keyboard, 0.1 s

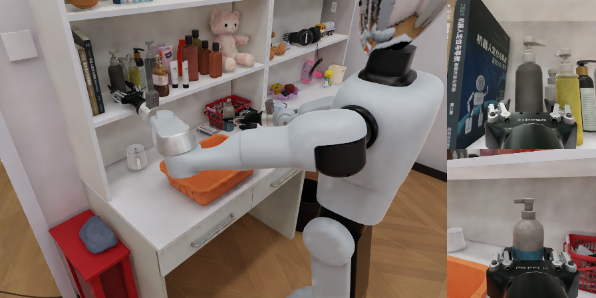R 19 667 1376, -89 17 42, 42 -1 91, 55. L -410 419 1156, -70 -25 67, 69 0 72, 68. Camera 835, 0 53 85, 100 0 0

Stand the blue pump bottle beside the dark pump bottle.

R> a6 r12 s10 x23 L> d7 r1 s7
